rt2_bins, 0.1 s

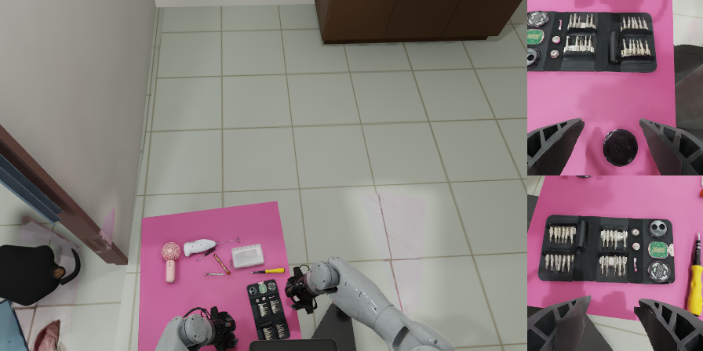R 293 -73 84, -8 40 -91, 97 24 2, 46. L 196 123 49, 11 -49 -87, -98 -22 0, 51. Camera 27 53 1424, 48 -3 -88, -2 -100 2

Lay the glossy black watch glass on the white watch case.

0 129 126 129 128 128 128 106 126 131 127 131 128 128 85
